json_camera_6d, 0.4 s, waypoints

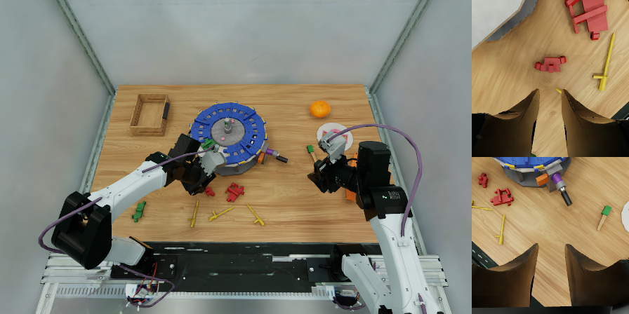R 228 46 808, -53 -27 80, 76 -57 32, 36. L -119 99 951, 43 24 87, 51 73 -45, 29. Camera 941, -2 -50 -86
{"right": {"position": [0.228, 0.046, 0.808], "rotation": [-0.367, -0.777, -0.511, 0.761, -0.567, 0.316], "gripper": 0.036}, "left": {"position": [-0.119, 0.099, 0.951], "rotation": [0.744, -0.641, -0.190, 0.514, 0.730, -0.450], "gripper": 0.029}}

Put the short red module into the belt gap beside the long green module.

{"right": {"position": [0.228, 0.046, 0.808], "rotation": [-0.366, -0.778, -0.511, 0.762, -0.566, 0.316], "gripper": 0.036}, "left": {"position": [-0.115, 0.101, 0.959], "rotation": [0.748, -0.624, -0.226, 0.491, 0.750, -0.443], "gripper": 0.030}}
